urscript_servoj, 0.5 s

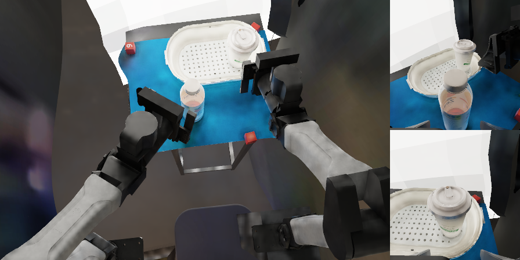R joints 5 91 45 25 -1 1, 446 -208 105, 93 10 -36, 10 -100 -2, 74. L joints -36 75 44 11 0 1, 330 14 156, 76 -54 -35, -59 -81 -1, 74. Camera 66 -7 819, 30 -2 -95, -10 -100 -1
servoj([0.0856, 1.5843, 0.7799, 0.4339, -0.0166, 0.0160]) # right
rq_move(0) # right
servoj([-0.6291, 1.3121, 0.7610, 0.1932, -0.0032, 0.0136]) # left
rq_move(1) # left

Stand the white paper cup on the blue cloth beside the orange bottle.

servoj([0.0912, 1.5983, 0.7843, 0.4368, -0.0187, 0.0149]) # right
servoj([-0.6260, 1.3136, 0.7721, 0.1124, -0.0021, 0.0190]) # left
rq_move(0) # left
